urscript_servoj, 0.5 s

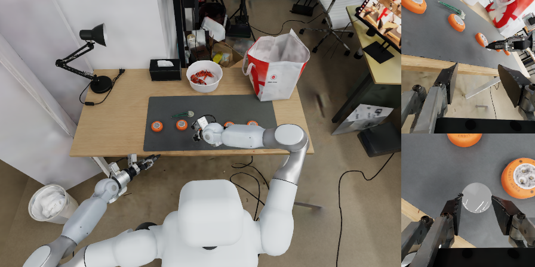R joints 44 69 -92 93 135 -24 32, 584 30 54, 43 26 -87, 51 -86 0, 40. L joints -63 14 120 -117 -104 13 18, 445 245 110, 68 -65 -34, -31 -68 66, 52. Camera -110 22 1262, 51 -1 -86, -4 -100 -1
servoj([0.7758, 1.1982, -1.6144, 1.6248, 2.3589, -0.4161, 0.5570]) # right
rq_move(155) # right
servoj([-1.0925, 0.2478, 2.0916, -2.0334, -1.8185, 0.2266, 0.3065]) # left
rq_move(123) # left

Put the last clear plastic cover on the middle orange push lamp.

servoj([0.7790, 1.1810, -1.6595, 1.4867, 2.2846, -0.4833, 0.4025]) # right
rq_move(171) # right
rq_move(125) # left
